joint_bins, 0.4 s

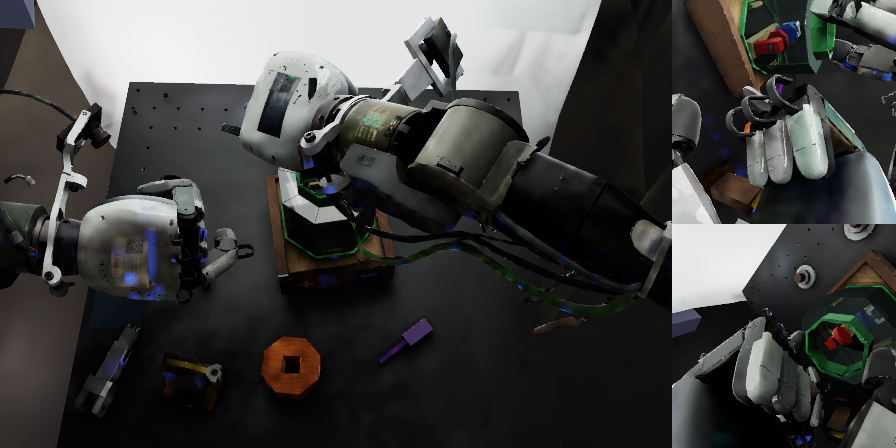R joints -4 -84 72 -12 -22 -81, 516 -11 142, -15 13 -98, -61 -79 -1, 61, tips 38 115 69, 41 28 76, 23 74 2, 36 73 -13, 47 71 -29. L joints 43 -72 101 67 -83 61, 482 116 74, 24 -38 -89, -23 -92 33, 36, tips 34 -103 78, 32 -39 80, 25 -73 17, 41 -70 5, 56 -67 -8. Camera 165 -14 701, 46 -1 -89, -2 -100 0

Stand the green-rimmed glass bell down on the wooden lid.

128 129 127 127 129 129 147 128 128 128 128 128 128 128 128 128 128 128 128 128 128 128 128 128 128 128 128 128 112 128 128 128 128 128 128 128 128 128 128 128 128 128 128 128
